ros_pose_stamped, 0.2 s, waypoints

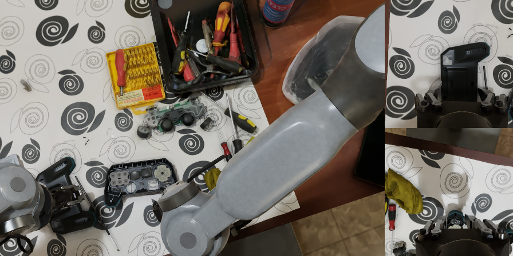R 297 27 33, 24 5 -97, -19 98 0, 37. L 350 253 9, 0 0 -100, 10 -100 0, 79. Camera 231 11 999, 19 -6 -98, -33 -95 0
right_pose: {position: {x: 0.2975, y: 0.0269, z: 0.0331}, orientation: {x: -0.097, y: 0.988, z: 0.012, w: 0.122}}
right_gripper: {position: 0.0373}
left_pose: {position: {x: 0.3503, y: 0.2526, z: 0.0091}, orientation: {x: 0.999, y: 0.049, z: 0.002, w: 0.000}}
left_gripper: {position: 0.0785}

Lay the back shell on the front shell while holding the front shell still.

right_pose: {position: {x: 0.2963, y: 0.0262, z: 0.0331}, orientation: {x: -0.097, y: 0.988, z: 0.012, w: 0.122}}
right_gripper: {position: 0.0276}
left_pose: {position: {x: 0.3493, y: 0.2510, z: 0.0092}, orientation: {x: 0.999, y: 0.045, z: -0.002, w: 0.000}}
left_gripper: {position: 0.0679}
